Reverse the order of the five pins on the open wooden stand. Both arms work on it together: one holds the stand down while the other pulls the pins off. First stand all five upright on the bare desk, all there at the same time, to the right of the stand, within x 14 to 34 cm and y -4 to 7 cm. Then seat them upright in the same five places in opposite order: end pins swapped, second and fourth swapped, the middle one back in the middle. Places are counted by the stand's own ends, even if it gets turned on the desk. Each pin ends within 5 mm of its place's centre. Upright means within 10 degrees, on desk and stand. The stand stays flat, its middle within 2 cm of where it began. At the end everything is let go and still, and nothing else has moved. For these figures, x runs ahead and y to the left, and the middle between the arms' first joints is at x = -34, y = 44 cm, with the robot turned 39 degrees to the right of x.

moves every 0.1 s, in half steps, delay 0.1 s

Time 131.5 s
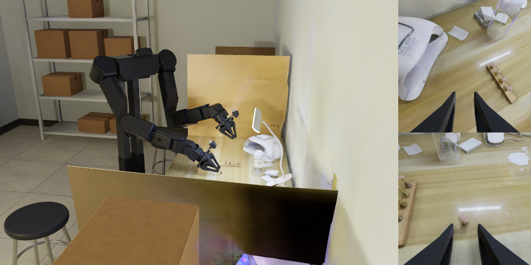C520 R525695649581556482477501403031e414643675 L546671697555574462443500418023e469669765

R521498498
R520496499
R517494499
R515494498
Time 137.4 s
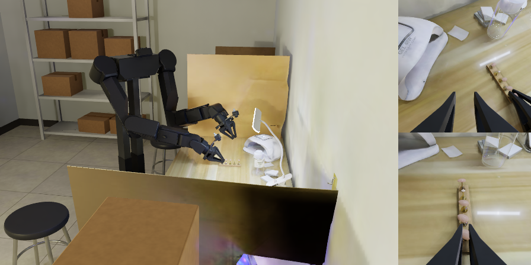C520 R532694673583554487485500401007e417647681 L546671697555574462443500418023e469669765

R496508499
R496508499
R496508499
R496506499
R496506499
R496506499
R496506499
R496506499
R497506500
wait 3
R499502499500500500525
R500502500500500500525
R500500500500500500520
R503492503
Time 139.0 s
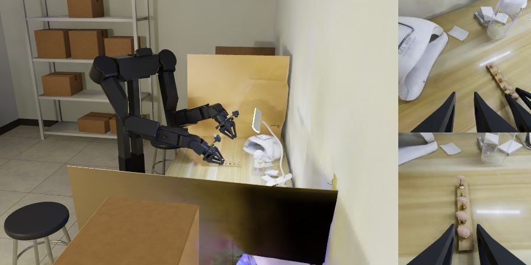C520 R531695672582555486484499401029e417647681 L546671697555574462443500418023e469669765

R503492503
R503492503
R503494503
R489478509
R476464514
R475454515
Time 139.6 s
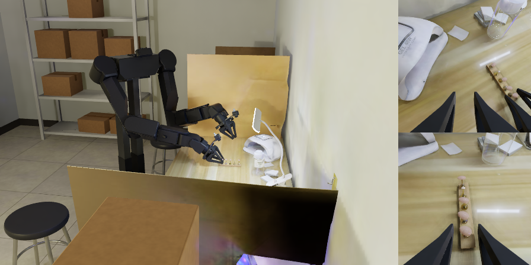C520 R530693673582556487484499401031e416647680 L546671697555574462443500418023e469669765

R476458511
R485452505500500497528
R487450496500500497528
R463466484500500497516
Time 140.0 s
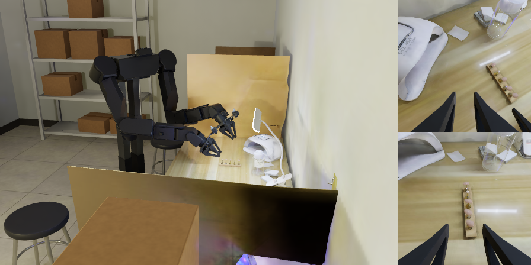C520 R527685676582556487485499401050e410649677 L546671697555574462443500418023e469669765

R441478475
R447494478
R456504489
R464496494
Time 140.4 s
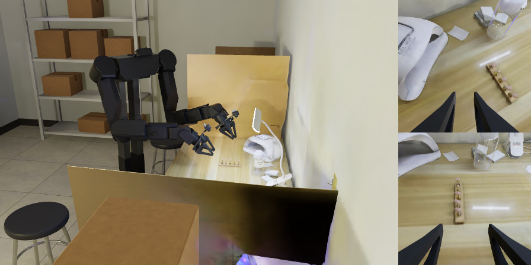C520 R518681671582556486485498401058e401650673 L546671697555574462443500418023e469669765

R464492494
R462500482
R471504487
R474490498
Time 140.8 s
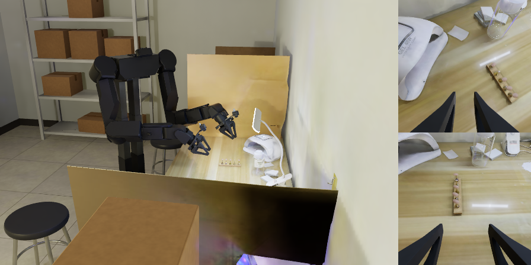C520 R513680670582555487485498401058e396651671 L546671697555574462443500418023e469669765

R470476503
R477480501
R487490496
R494502497
